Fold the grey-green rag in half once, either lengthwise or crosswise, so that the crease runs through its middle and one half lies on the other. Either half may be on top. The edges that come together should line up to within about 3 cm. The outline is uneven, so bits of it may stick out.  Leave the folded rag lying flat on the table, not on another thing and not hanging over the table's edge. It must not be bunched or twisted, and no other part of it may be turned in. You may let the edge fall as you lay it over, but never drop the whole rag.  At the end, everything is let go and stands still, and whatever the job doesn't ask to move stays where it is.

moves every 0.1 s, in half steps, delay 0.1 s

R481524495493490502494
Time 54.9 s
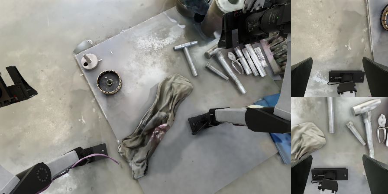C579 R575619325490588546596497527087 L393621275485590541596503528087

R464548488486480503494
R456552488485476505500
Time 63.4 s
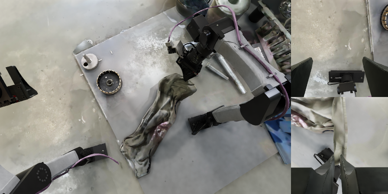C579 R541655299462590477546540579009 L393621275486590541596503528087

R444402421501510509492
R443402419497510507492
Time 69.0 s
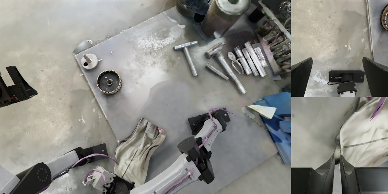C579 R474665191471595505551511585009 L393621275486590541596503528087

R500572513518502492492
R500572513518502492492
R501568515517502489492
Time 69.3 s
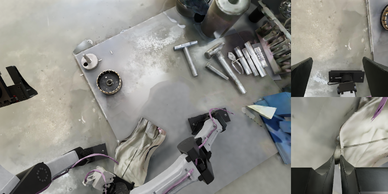C579 R474667190470595507551510585009 L393621275486590541596503528087

R504554518514502490492
R504542517510500491492
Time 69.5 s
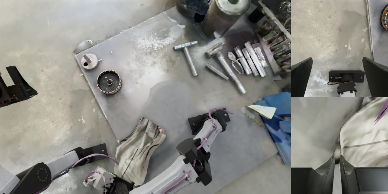C579 R474670190471595509552507585009 L393621275486590541596503528087

R505534515509500493492
R506532513507500492492
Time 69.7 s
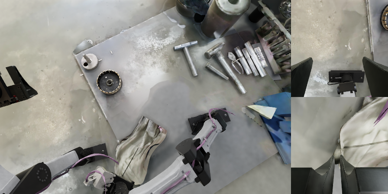C579 R474670191471595510552506585009 L393621275486590541596503528087

R505528508507500494492
R503528508505500493492
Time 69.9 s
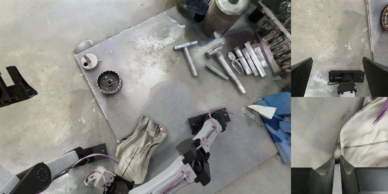C579 R474671191472595511552506585009 L393621275486590541596503528087

R504524506505500493492
R505522504505500493492
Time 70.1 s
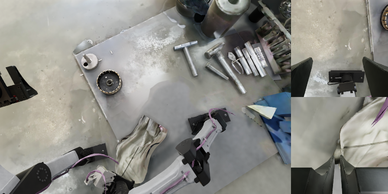C579 R474671191472595511552505585009 L393621275486590541596503528087

R503520503504500495492
R502516501
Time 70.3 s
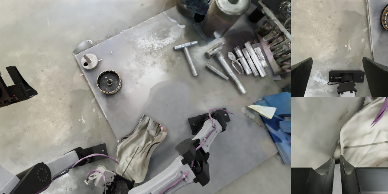C579 R474672192473595513552504585009 L393621275486590541596503528087

R500512500
R502512501
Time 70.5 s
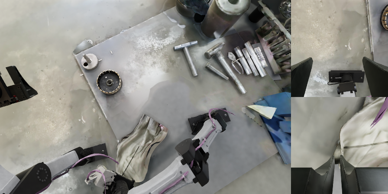C579 R474672192473595513552503585009 L393621275486590541596503528087

R500510500
R503510499
R501508498
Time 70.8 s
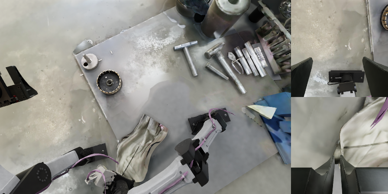C579 R474673192473595513552503585009 L393621275486590541596503528087

R503508499
R500506500
R500506500
R501506498
R501504498
R501504498
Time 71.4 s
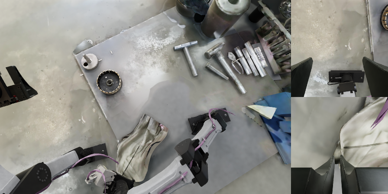C579 R474673192474595514552502585009 L393621275486590541596503528087

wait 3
R498504493496500500518
R495504490493500502518
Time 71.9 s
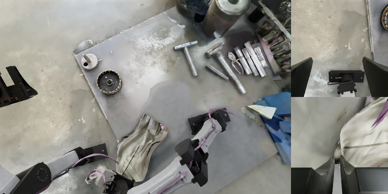C579 R474674192473595514552502585010 L393621275486590541596503528087

R501464496479498509532
R507408505468498518519
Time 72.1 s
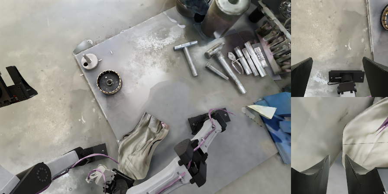C579 R474678191474596513552502585029 L393621275486590541596503528087

R522352527460500526525
R508334524463500529515
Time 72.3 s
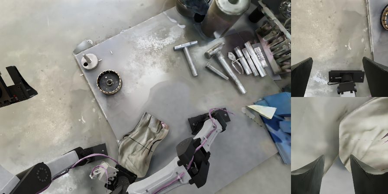C579 R476680192476597509553506585047 L393621275486590541596503528087

R513326533465498532508
R517366528471496525508
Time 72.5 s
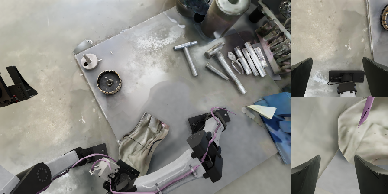C579 R476669195469595501553517583058 L393621275486590541596503528087

R527396531476494519508
R516414519481494516505
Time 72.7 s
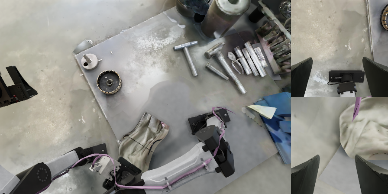C579 R478663198465593495553524581066 L393621275486590541596503528087

R511424511486494514500
R506432502489496513500
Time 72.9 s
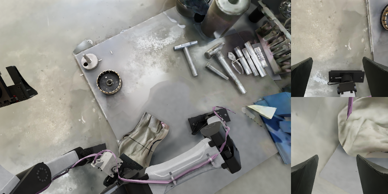C579 R479661199465593493552526581066 L393621275486590541596503528087

R504436501491496514500
R503436503491496514500
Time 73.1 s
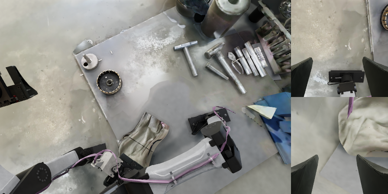C579 R479661198465593492552526581066 L393621275486590541596503528087

R503436503491496514500
R503440503492498514500
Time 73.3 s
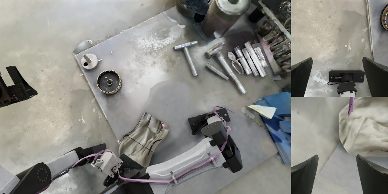C579 R479659198464593491551528581066 L393621275486590541596503528087

R501454503494498511500
R500474500498500506500
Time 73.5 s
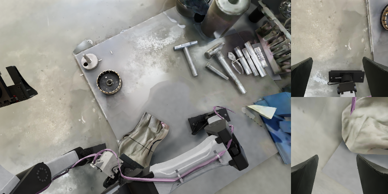C579 R479654199460591488550532581066 L393621275486590541596503528087

R500496500
hold
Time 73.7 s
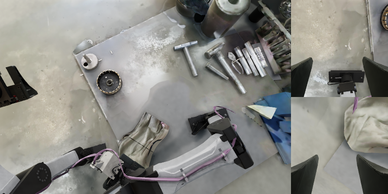C579 R479653199459591488549533581066 L393621275486590541596503528087

hold
hold
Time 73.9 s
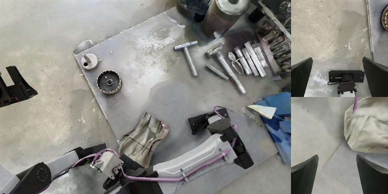C579 R479653199459591488549533581066 L393621275486590541596503528087

hold
hold
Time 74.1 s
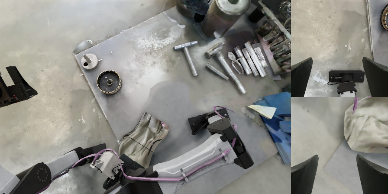C579 R479653199459591488549533581066 L393621275486590541596503528087

hold
hold
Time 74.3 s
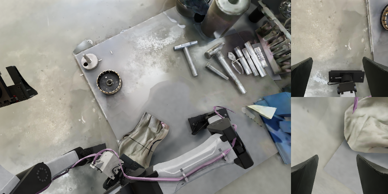C579 R479653199459591488549533581066 L393621275486590541596503528087

hold
hold
